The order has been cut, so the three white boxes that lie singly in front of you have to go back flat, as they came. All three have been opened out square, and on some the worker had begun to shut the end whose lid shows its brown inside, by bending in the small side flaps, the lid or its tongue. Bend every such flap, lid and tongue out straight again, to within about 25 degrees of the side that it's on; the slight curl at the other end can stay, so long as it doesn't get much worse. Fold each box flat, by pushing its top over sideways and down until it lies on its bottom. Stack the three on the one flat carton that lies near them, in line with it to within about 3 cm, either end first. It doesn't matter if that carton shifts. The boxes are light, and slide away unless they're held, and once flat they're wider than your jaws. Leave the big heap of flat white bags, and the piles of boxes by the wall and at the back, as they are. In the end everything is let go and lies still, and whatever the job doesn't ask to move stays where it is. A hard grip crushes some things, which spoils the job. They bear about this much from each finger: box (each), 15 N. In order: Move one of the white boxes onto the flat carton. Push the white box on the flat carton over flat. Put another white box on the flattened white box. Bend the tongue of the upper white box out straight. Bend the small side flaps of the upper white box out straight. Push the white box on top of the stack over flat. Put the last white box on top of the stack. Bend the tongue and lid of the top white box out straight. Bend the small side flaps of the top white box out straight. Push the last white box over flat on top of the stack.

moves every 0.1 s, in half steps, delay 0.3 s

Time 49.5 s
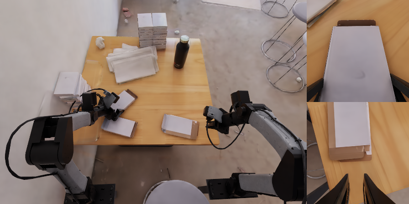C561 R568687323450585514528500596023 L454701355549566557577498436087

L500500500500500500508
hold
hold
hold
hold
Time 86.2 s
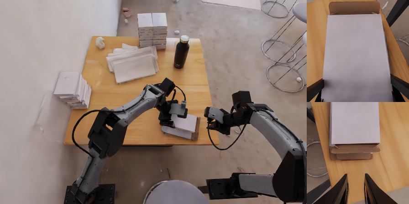C561 R568686322450585513526501597026 L532692332555582484474498403085

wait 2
L498522496
L497540493
L494546491
R490508501496500495500 L496530495
R483514501494498491500 L500516500
R482518503493500489500 L504506505
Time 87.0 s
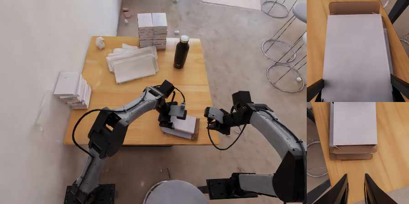C561 R568686322450585513526501597026 L532697331555582484474498403085

R487520506492502486500 L504506505
R491520506492502486500 L504508505
R494514510496504488500 L504506505
R494506513498504489500 L504506505
R491502514499504490500 L502504504
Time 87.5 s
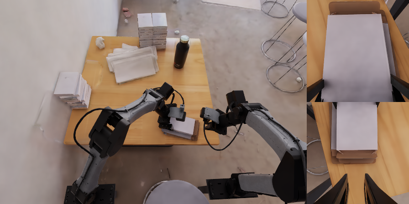C561 R565688321454588510525502597026 L532699331555582483474498403085

R493504512499502490500 L501506506
R497508508498502492500 L501506506
R503510507499502494500 L502504504
R504510505 L502502504
R502510504 L501502506
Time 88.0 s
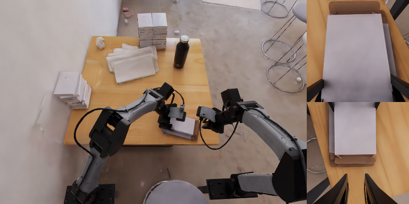C561 R563687323458590511525500597026 L532699331556581483474497403085

R502510504 L500502504
R501508503
R501506503
hold
hold
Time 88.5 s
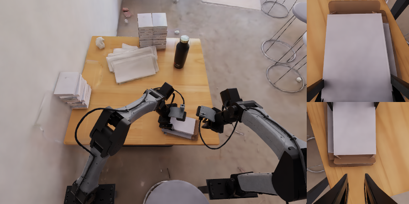C561 R563688323460591511526500596026 L532699331556581483474497403085

hold
hold
R481502504
R464506505
R452512505
R455514504
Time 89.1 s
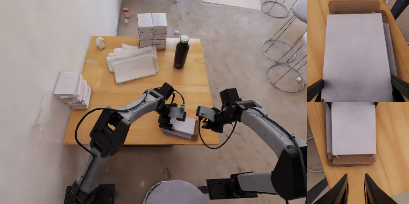C561 R563688324460591511526500597026 L532699331556581483474497403085

R472510503496506500500
R493516496494506498500
R507520493496506500500
R510524488494504498500
R513530480492502497500
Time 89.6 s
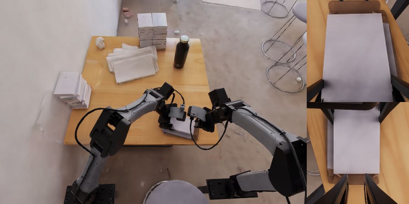C561 R554690325460591510525500597026 L532699331556581483474497403085

R514534474489502498500
R514532474489500498500
R512526484494500498500
R509522494498502499500
R509520496
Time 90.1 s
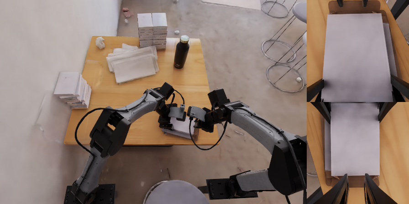C561 R555692325460591510525500597026 L532699331556581483474498403085

R512520489
R512520484494502498500
R512516484
R512516484
R512516484
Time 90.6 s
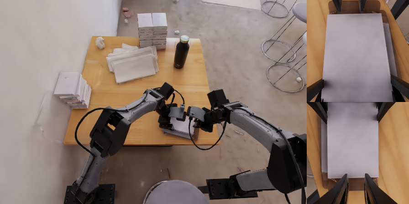C561 R554693326459590512525498597026 L532699331556581483474498403085

R509512489
R505506492
R503504495
hold
hold
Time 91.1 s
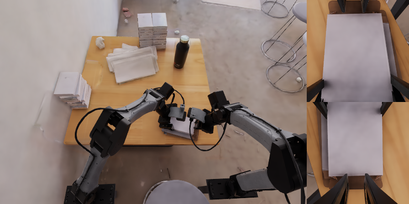C561 R556695324460591510527501596026 L532699331556581483474498403085

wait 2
R504500500
R511502498503500502500
R514510497
R511516493501498503500
R508512495
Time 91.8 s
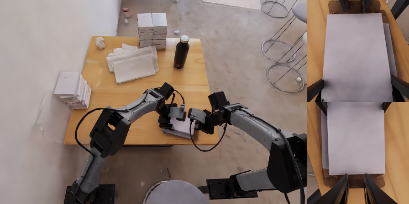C561 R557696324460591510527501596026 L532699331556581483474498403085

R508510495
R506512494
R505514496499498502500
R503512495
R503512495
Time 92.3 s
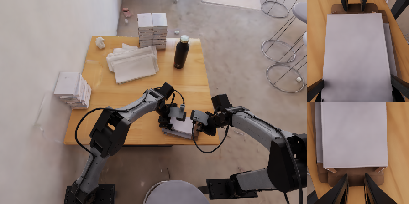C561 R560699323460591511528500596026 L532699331556581483474498403086

R506516494
R503514495
R500510496
R496506495
R496506495
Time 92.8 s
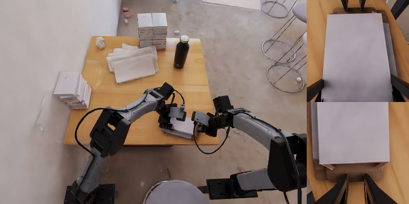C561 R561701323460591512528499596026 L532699331556581483474498403086

R498506496
R498506496
R498506496
R498504496
R497502498
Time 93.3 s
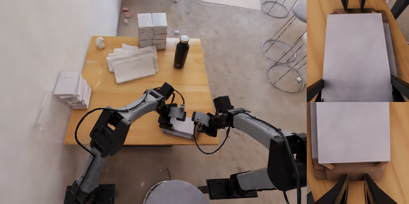C561 R561702323460591512527500596026 L532699331556581483474498403086

R497502498
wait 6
R487476501503498499500
R477454502506498499500
R476460504504500498500
R481470512506502499500
R491482518506506499500
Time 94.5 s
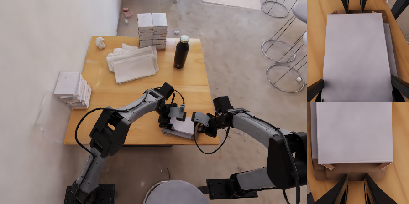C561 R560701321460591508526502597026 L532699331556581483474498403086

R495484518506504499500
R497486524507504500500
R496490528510502499500
R495490535510502499500
R494488532510502499500
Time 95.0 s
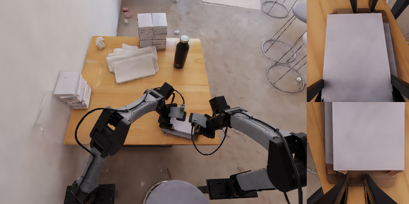C561 R558701320460591506526505597026 L532699331556581483474498403086

R496488528510502499500
R497486527510502499500
R498486525510502499500
R498488522508502498500
R498486522508502498500
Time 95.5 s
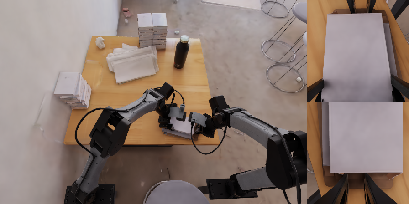C561 R557701321459591507526504597025 L532699331556581483474498403086

R499488521508502498500
R501490513506502499500
R503494507
R502496504
R501496503
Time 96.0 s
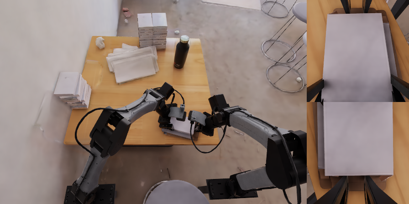C561 R557700323459591509526502596025 L532699331556581483474498403086

R502496501
R500496500
hold
hold
hold
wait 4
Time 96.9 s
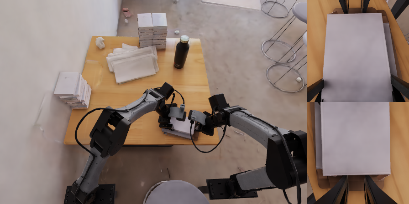C561 R557700324460591510527501596025 L532699331556581483474498403086

hold
hold
R500500500500500500518
R500500500500500500518
R500500500500500500510
hold
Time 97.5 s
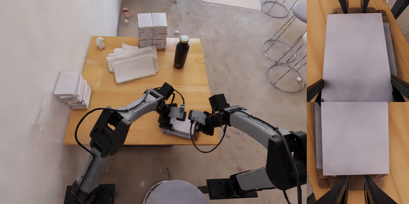C561 R557700324460591511527501596034 L532699331556581483474498403086

hold
hold
R500500500500500500513
R500500500500500500513
R498500499500500500507
R495502492
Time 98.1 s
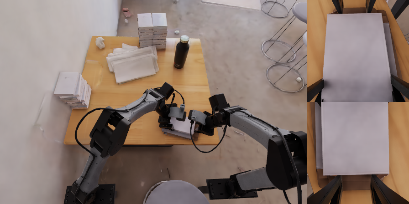C561 R557700324460591511527500596049 L532699331556581483474498403086

R497502493
R497502493
R496502495496498502512
R496502495496498502512
R494502494498498503506
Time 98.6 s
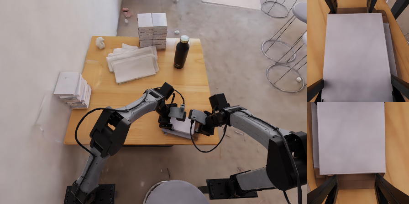C561 R558699325461591512527499596055 L532699331556581483474498404086

R493502493
R494502491
R494502491
R493502493
R494502494
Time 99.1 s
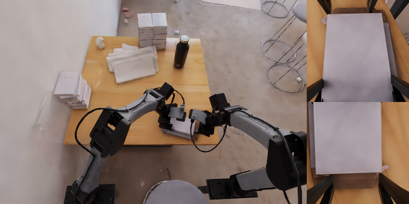C561 R558699326462591513528498596066 L532699331556581483473498404086

R495502492
R495502492
R495502492
R495502492
R497504493
R497504493
R497502493
R496502495
R496502495
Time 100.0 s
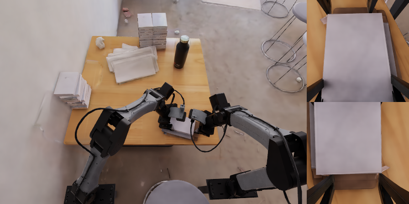C561 R558699325461591513528498596066 L532699331556581482473498404086

R496502495
R496502495
R496502495
R499502494
R503502495
R504502493
R506502494
R507502493
R508502491
R508502491
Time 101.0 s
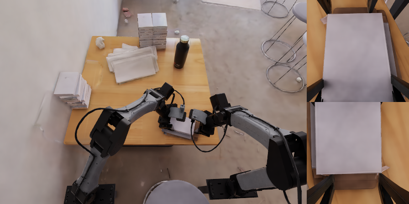C561 R558699325459590513527499596066 L532699331555581482473497404086

R509502494
R507502493
R506502494
R508502495
R508502495
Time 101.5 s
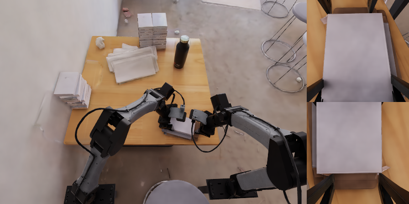C561 R558699325458590512527499596066 L532699330555581482473497404086

R508502495
R508502495
R505502496
R504502498
R503502499
R503504499
R502504501
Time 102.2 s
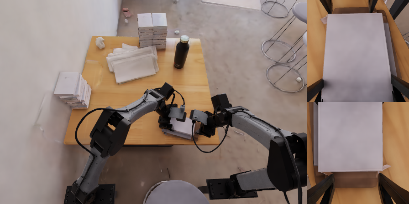C561 R559699324459590512527499596066 L532699330555581482473497404086

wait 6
R502502501499500497513
R502502501499500497513
R500502500500500500507
R507496519506504499500 L498502496
R511494524508504495500 L496502495503508499500
